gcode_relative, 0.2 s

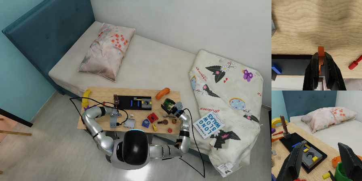R 333 -214 289, 67 74 0, 74 -67 0, 60. L 280 146 133, 25 0 -97, -2 100 0, 10. Camera -105 -14 1226, 48 1 -87, 6 -100 2

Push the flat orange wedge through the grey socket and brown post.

T2 G91 G1 X3.5 Y-0.2 Z0.1 A0.0 B0.0 C0.0 S0.0
